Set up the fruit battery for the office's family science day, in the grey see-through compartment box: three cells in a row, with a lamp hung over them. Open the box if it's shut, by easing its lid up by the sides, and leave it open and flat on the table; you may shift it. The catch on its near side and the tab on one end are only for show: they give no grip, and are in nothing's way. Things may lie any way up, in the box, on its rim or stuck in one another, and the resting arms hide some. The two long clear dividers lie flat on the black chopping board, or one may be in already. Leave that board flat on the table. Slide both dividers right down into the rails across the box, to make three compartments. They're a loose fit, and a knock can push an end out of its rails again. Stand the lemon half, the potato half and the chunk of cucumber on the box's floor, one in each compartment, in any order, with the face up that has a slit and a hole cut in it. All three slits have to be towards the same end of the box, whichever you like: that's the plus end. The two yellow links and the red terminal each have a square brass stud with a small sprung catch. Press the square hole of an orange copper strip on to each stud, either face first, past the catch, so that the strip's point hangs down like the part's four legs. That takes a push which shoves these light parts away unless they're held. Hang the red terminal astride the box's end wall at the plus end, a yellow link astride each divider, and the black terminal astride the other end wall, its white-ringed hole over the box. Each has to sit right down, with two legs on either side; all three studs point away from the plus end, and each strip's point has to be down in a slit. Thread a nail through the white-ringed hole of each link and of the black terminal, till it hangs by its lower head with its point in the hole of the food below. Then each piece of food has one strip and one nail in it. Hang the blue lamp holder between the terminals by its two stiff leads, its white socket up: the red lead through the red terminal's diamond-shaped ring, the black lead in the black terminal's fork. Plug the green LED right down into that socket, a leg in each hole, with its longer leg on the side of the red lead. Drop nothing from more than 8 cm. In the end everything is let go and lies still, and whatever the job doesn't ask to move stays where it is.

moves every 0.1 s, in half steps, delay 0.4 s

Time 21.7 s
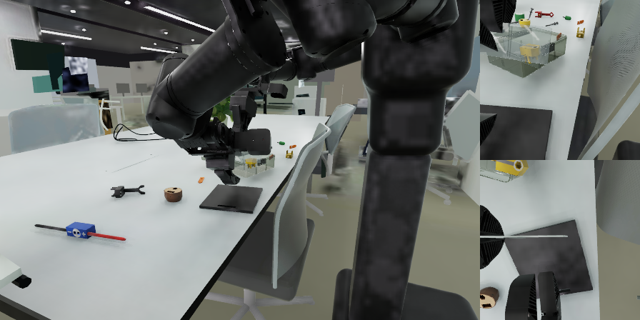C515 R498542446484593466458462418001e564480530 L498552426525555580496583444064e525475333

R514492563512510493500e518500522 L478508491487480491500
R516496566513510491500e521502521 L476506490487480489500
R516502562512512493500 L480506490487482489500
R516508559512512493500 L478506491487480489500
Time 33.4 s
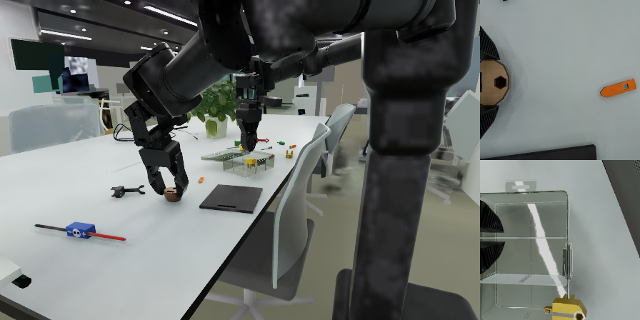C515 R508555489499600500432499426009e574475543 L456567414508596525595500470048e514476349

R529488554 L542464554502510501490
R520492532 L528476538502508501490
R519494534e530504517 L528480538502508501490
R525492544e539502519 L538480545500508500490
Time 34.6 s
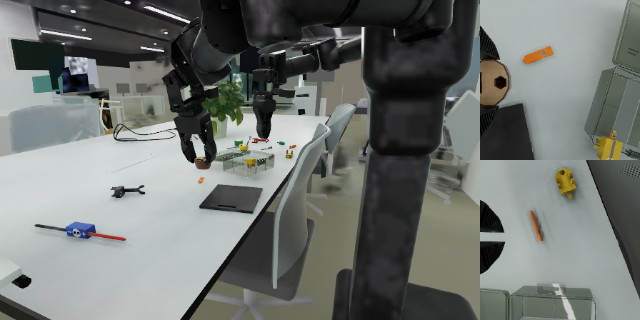C515 R525549519499600501432500426009e597470558 L474551437511597523590500457048e512471353

R527488558 L550488562502512501490
R517492537 L528490538502506501490
R517492537e527506504 L528492538502506501490
R524490545e531504504 L536494549500508500490
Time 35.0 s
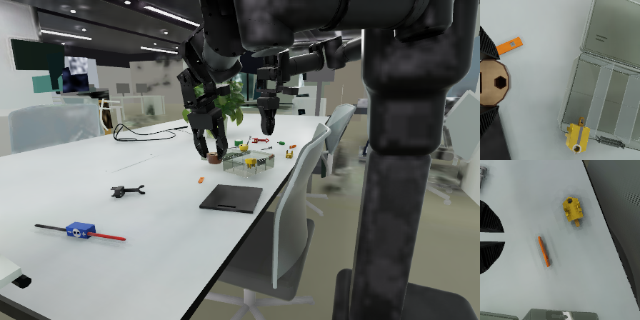C515 R529548526499600501433500426009e603469560 L481550444512597522588500453048e510472357

R531492560 L550494561501512498490
R519496538 L531496537502506501490
R517494537 L529496537502506501490
R524490547 L539498548500508500490
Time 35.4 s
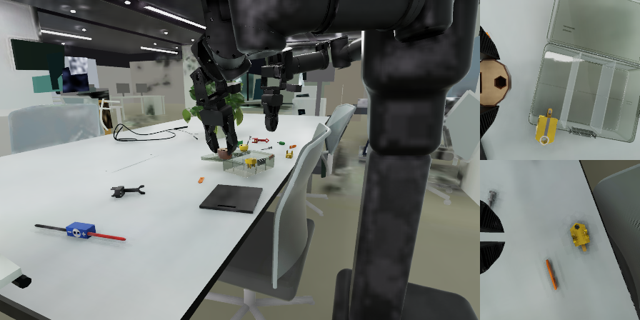C515 R534545537498600500433499426009e610468562 L489549455514597522585500447048e508472364

R528488561 L549498560500510500490e498518555
R516492539 L529498537e499516533
R516492539 L531502537501506498490
R524490547 L537504547500506500490
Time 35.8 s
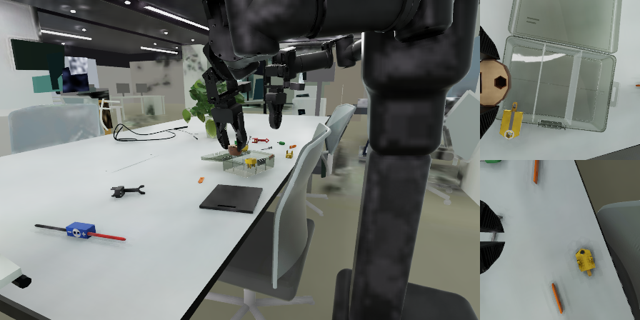C515 R539544546499600500433499426009e616467563 L497549464515597522582500442048e507473372

R527490558 L546504556500508500490
R519494538 L529502537500506500490
R507498517 L520504528502504501490
L518508527500504500490
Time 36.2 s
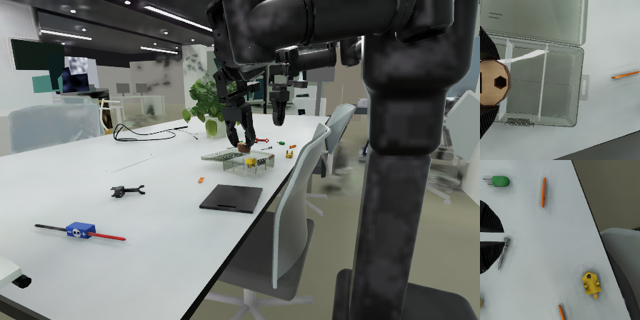C515 R543542553499600500433499426009e620465563 L503549472516597521579500439048e506475380

L522508527
L516506521500504500490
L512506517
L509504513
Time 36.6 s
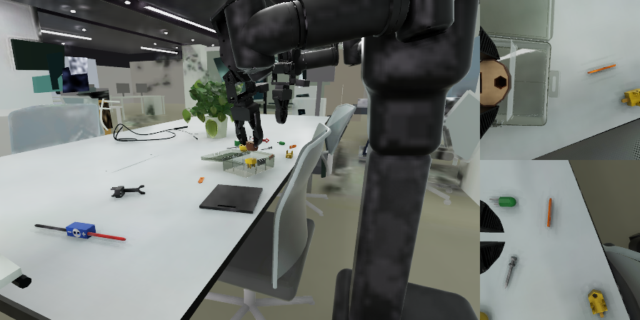C515 R547541561499600500432499427009e623464563 L511550481517596520576500435048e507477389

L508504511
L506502510500502500490
L506502510
L506502510
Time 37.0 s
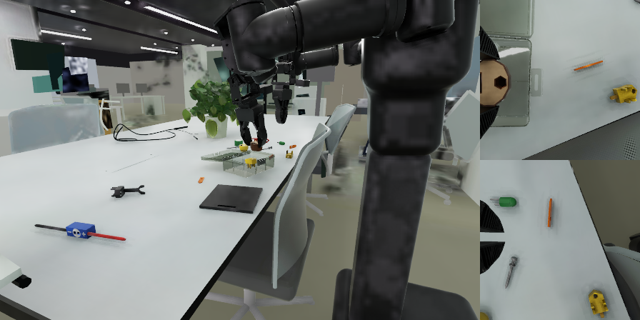C515 R547541561499600500432499427009e623464563 L514551485518596520574500433048e507478393

L506502510
L502502505
hold
hold
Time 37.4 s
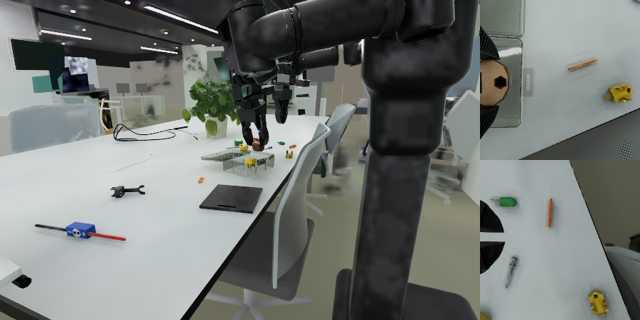C515 R547541561499600500432499427009e623464563 L516552488518596519573500432048e508478395

hold
L496512498509500495490
L496524498516498490490
L496536494508498493490
L502538496
L503526499
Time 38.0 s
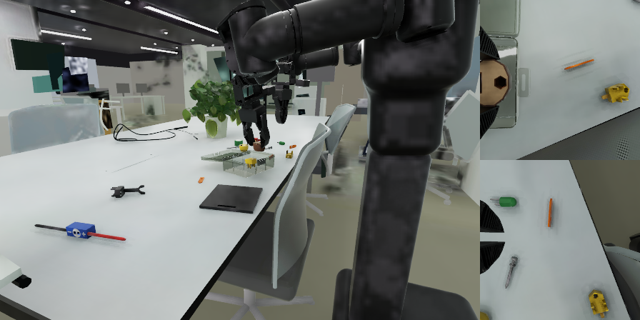C515 R547541561499600500432499427009e623464563 L517552489519596521573500432048e508479396

L503522499
L501520503
L500522500
L500518500
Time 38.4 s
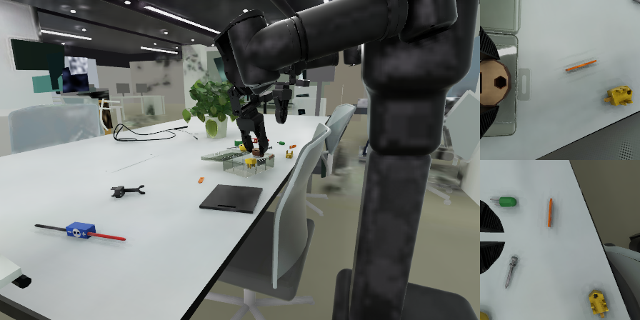C515 R547541561499600500432499427009e623464563 L516559488522594525574501432048e509484392

L502514501
L502512501
L502514501
L500514500
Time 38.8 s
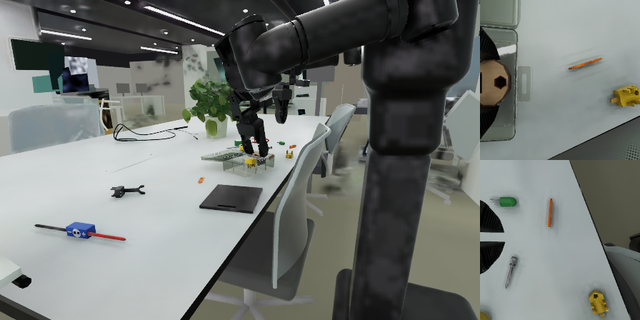C515 R547541561499600500432499427009e623464563 L516563488522594525574501432048e510486392

L502510501
L500504500
hold
hold
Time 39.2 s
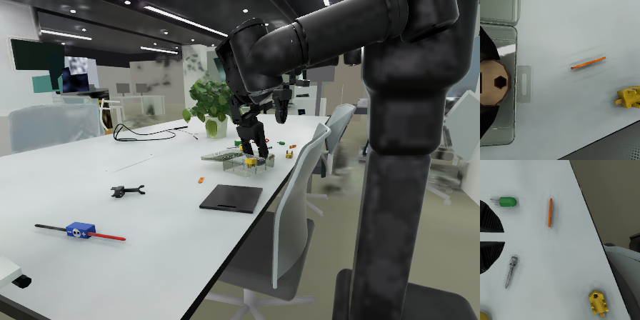C515 R547541561499600500432499427009e623464563 L516566488522594525574501432048e510487392

hold
L500500500500500500514
L500500500500500500507
L500500500500500500505
hold
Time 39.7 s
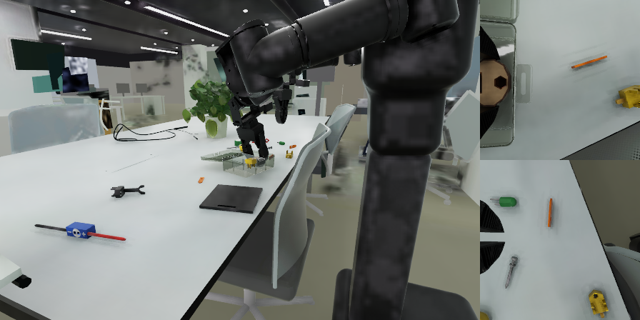C515 R547541561499600500432499427009e623464563 L516566488522594525574501432048e510488392

hold
hold
L500478500
L500456500
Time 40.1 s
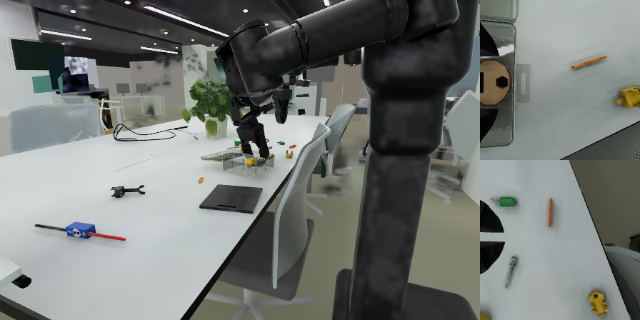C515 R547541561499600500432499427009e623464563 L516566488522594525574501432055e510488392

L499440502
L499440502
L500464500
L500486500
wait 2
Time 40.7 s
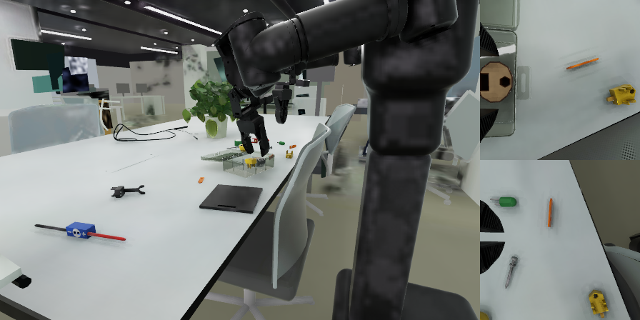C515 R547541561499600500432499427009e623464563 L516559488522594525574501432055e509485392

hold
hold
hold
hold
R472512506511508505540 L501492498500514504462
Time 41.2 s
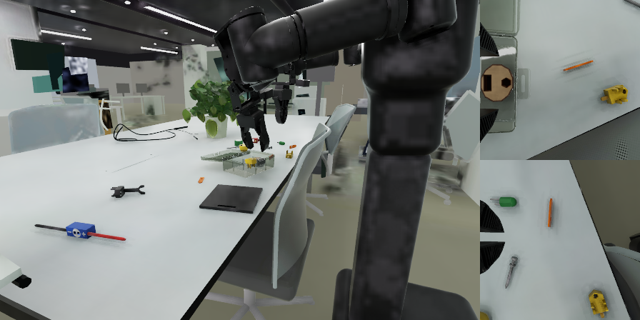C515 R547541561499600500432499427009e623464563 L516555488522594526574501432055e508483392

R445524513521516512540 L499486497501528507462
R462518499513510509539 L496490498499520506471
R466520501513510509521 L494494495499520506489
R447528512521518512510 L500492496498530508500
R465522498514510507500 L497494496499518506500
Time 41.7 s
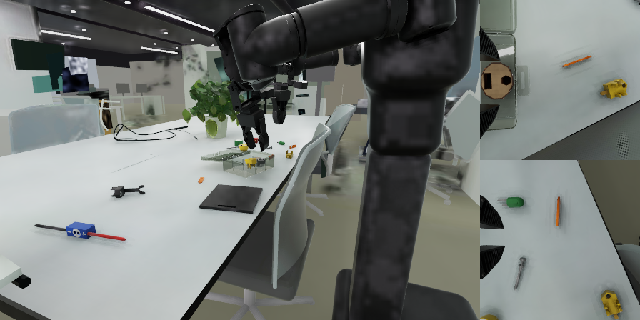C515 R543542563495600507429501430027e622465563 L517554488522594524568502427037e508481392

R467522499514510507500 L496494498499518506500
R449528513521518512500 L500494496500530509500
R467524499513510506500 L496496498499520506500
R469526500513510506500 L498496495500520504500
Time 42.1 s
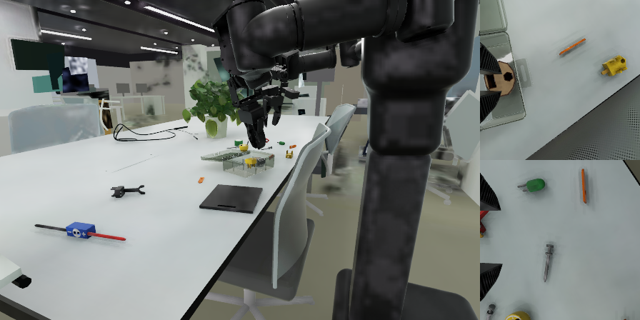C515 R533546565489597520422504438056e619467563 L517552487522596520555504417018e507477392

R449528513522518513500 L501494494501530507500
R467526499514510507500 L498496495499520506500
R470526498513510506500 L496496496499520506500
R450528515522518511500e452546479 L501496494498530508500
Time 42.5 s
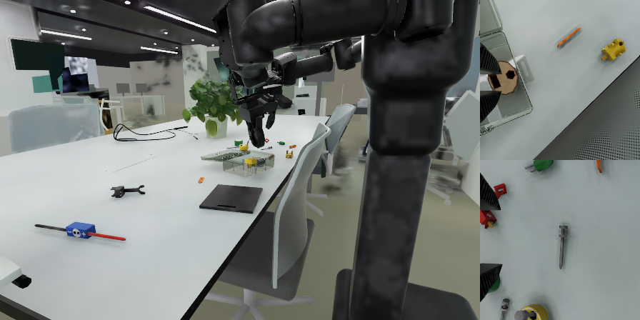C515 R526550566485594530417505444056e615469562 L517551486521596517543506410017e507475392

R468528502513512506500e464540482 L500498496499520506500
R468528502512514508500 L500498496499520506500
R449524517522518513500 L500498491500530509500
R466528501514510507500 L498498495499520506500
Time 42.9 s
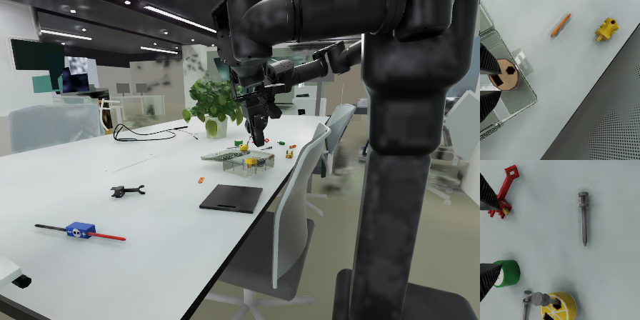C515 R514553569480586547411504455056e607475560 L517550485519597512523508403017e506472392

R478526505512512504500 L498500495500516504500e501506503
R469520514514514507500 L501500494500522504500e501506503
R467526504514512507500 L503502495500520504500
R483518507509508504500 L499502497500512504500
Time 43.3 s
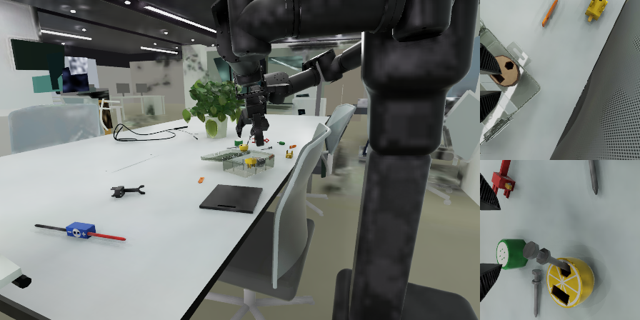C515 R505558570479578559407502464056e597483555 L518549483517598509506508400017e506471393

R496512503 L503502495499520506500
R502504505 L500502491498530508500
R502504501 L501504489498534508500
R503504499 L500506491500536509500
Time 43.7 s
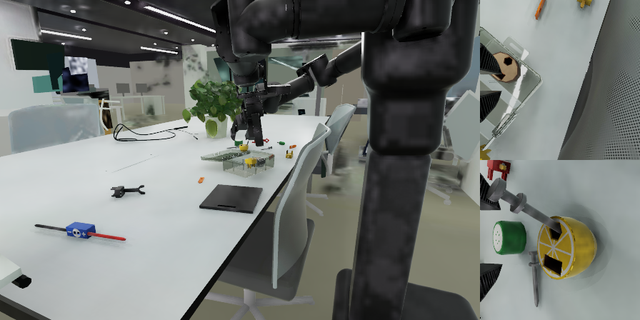C515 R498561572480571568404500472056e589487550 L518549482514599507493508401017e506471394

R503504499 L500508491499536511500
R503504499 L499510493499534511500
R503504499 L501510494498534508500e504506515
R503504499 L501510494498534508500e505510516
